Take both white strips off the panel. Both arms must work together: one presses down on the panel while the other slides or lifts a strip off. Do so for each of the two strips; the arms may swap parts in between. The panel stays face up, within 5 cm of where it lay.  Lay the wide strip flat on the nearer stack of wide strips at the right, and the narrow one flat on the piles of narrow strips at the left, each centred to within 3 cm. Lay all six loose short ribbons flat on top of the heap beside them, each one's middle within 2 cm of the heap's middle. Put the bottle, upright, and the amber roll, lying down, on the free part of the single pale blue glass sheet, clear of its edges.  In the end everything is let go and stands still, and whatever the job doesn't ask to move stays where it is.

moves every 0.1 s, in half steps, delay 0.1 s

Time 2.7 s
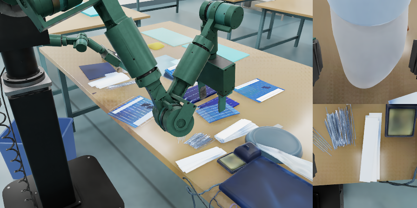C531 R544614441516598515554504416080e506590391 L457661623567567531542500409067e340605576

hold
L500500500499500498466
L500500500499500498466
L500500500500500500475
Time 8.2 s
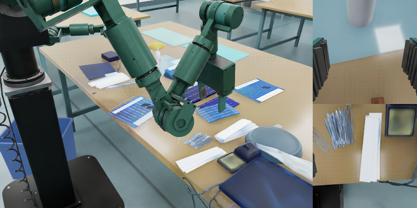C531 R544614441516598515554504416080e506590391 L480653626555578529547500412056e372598585

L460550459493496512500
L480554481498498505500
L492548493
L499526498
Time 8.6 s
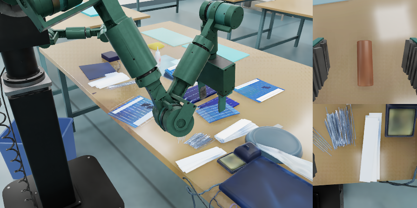C531 R544614441516598515554504416080e506590391 L475662621551581528549500413056e369600580

L500506500
hold
hold
hold
L501504502500498500477
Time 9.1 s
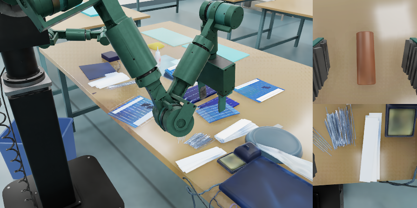C531 R544614441516598515554504416080e506590391 L474664621550582528549500413056e369600580

L501508502500496500477
L503508501500494500485
L501508502500494500495
L501508502
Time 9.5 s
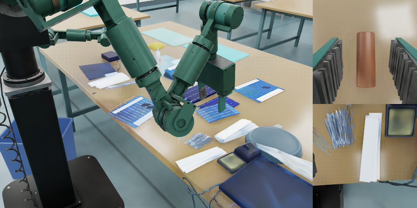C531 R544614441516598515554504416080e506590391 L475665621549582530552500414035e370600579

L500510500
L500506500
L500500500
hold
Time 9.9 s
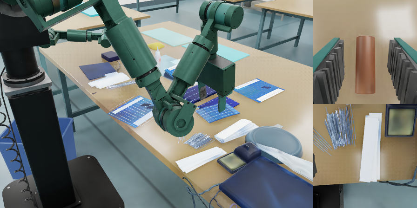C531 R544614441516598515554504416080e506590391 L476666622550581531552500415033e371600579

hold
hold
L500500500500500500478
L500500500500500500478
L500498500500500500486
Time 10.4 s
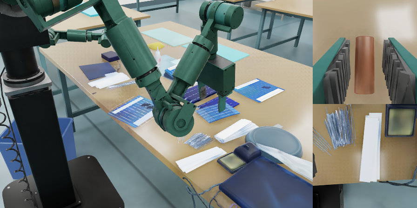C531 R544614441516598515554504416080e506590391 L476666621550581530552500415016e371600579

L500500500500500500495
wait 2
L500500500500500500506
hold
R491524518501488497500 L502472504
R481546538501478497500 L503446505
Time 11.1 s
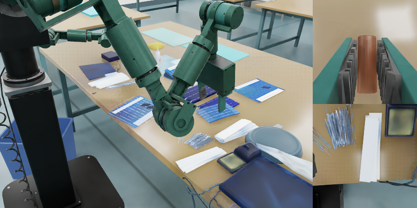C531 R544615443517597516557504418080e504591391 L475665621549582530552500415015e371599580

R466574558503466496500 L517444536
R459592573504456494500 L528454568500502500500
R455602577502452495500 L540472596
R455600577502454495500 L546490609499502498500
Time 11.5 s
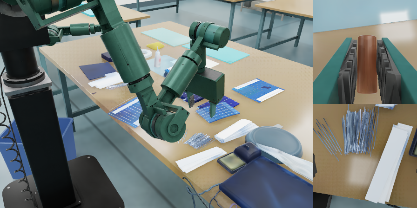C531 R538630455515596522576503435080e497595390 L479656631549582530551500414015e376597586

R460588568503460496500 L542498602499504498500
R466576558503464496500 L539500590
R477552544503474496500 L528516564
R483536528501484497500 L519526544
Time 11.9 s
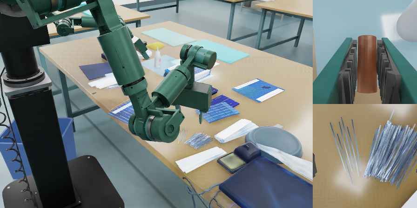C531 R530647469511596527591501459080e492597390 L487657650550582528550500413015e386588597

R493518512502492499500 L508534521
R497504504 L505534506
L503518501
hold
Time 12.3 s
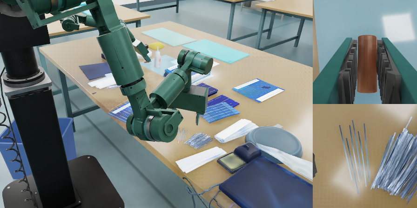C531 R529651472511595529593500465080e490598391 L488664655550582528550500413015e391584600

hold
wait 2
L500504500
L500508500
L503506501
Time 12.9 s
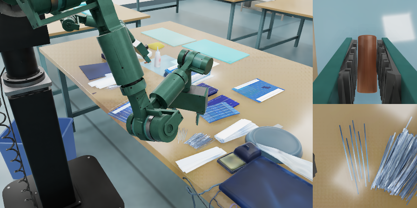C531 R529651472511595529593500465080e490598391 L489665655550582528550499413015e391584600

L500508500
L500508500
L500510500
L500500500
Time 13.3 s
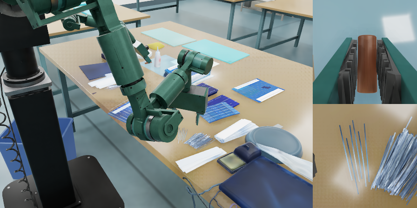C531 R529651472511595529593500465080e490598391 L490665655551581529550500413015e392583600

L500500500
hold
L500500500
L497498499
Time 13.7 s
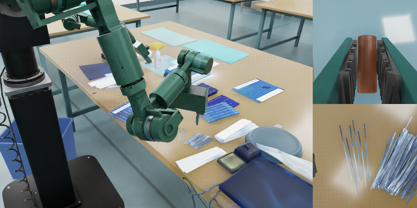C531 R529651472511595529593500465080e490598391 L490665655551581529550500413015e392583600

hold
hold
hold
hold
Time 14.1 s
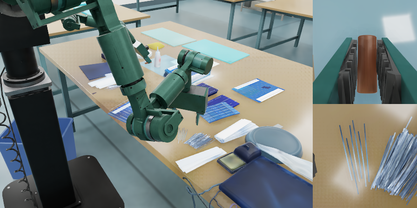C531 R529651472511595529594500465080e491597392 L489665655551581529550500413015e392583600

R496512502488494503466 L502498499500500500519
R493526503478490506466 L502498499500500500519
R492532506470484508475 L491474495500500500512
R489538505465480510486 L481448487
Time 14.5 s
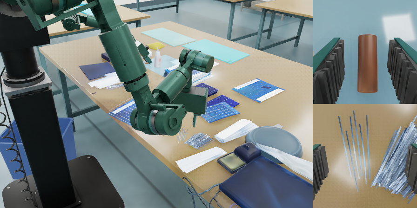C531 R527656471505599515596500471051e494595398 L489663654550582528550499413034e390585599

R493536508472484507495 L475448452497498504500
R495534507482490504500 L473458424493494508500
R496536502492496502500 L478480395490492511500
R499536503 L480496381491492513500
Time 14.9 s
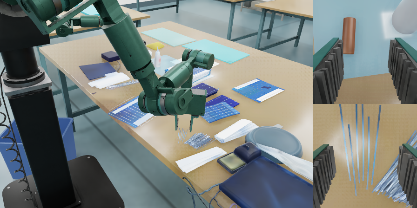C531 R526663472501600501598500479048e497592409 L484654641546585527554498416034e385590593

R498522501 L482502371489492514500
R497506499 L483500373489492514500
L484498375489492514500
L484498375489492514500
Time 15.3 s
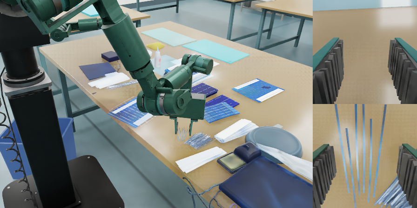C531 R526666472501600501598500479048e496592409 L480655614535591522559497420034e386592579

L485500372489492514500
L485498372488492512500
L484498375488492512500e514490456
L484498375489492514500e517486461
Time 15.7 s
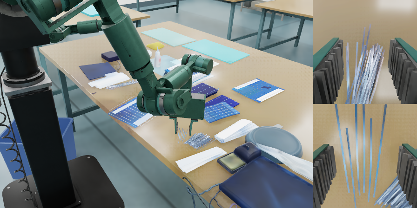C531 R526666472501600501598500479048e496592409 L476655587524596516565496424034e390591566

L484498375491492513500
L485496372491492513500
L484498375489492514500
L486496374489492514500e525474474
